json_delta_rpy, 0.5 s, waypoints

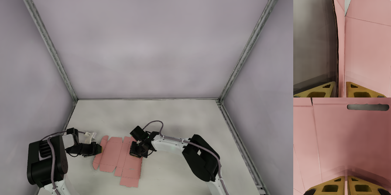R 296 109 14, 6 47 -88, -12 -87 -47, 0. L 318 303 15, 24 -62 -75, -9 -78 62, 9. Camera -73 42 861, 70 -2 -71, -1 -100 1

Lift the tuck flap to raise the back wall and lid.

{"left": {"position": {"x": 3.8, "y": 1.5, "z": 4.5}, "rotation": {"roll": 1.2, "pitch": -0.8, "yaw": 0.0}, "grip": 0.10}}
